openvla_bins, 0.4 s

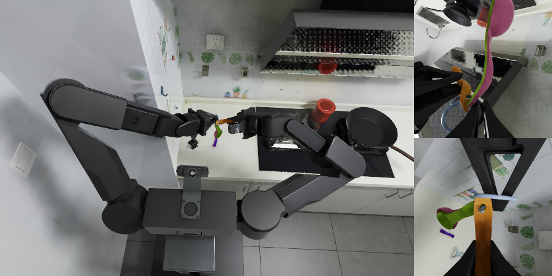R 87 -63 911, -69 -14 71, -9 -96 -27, 14. L 30 -73 904, 78 -20 59, -61 -46 65, 6. Camera 1271, 1 -51 -86

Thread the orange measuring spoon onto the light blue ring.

127 130 129 164 127 153 0 128 128 128 128 128 128 0
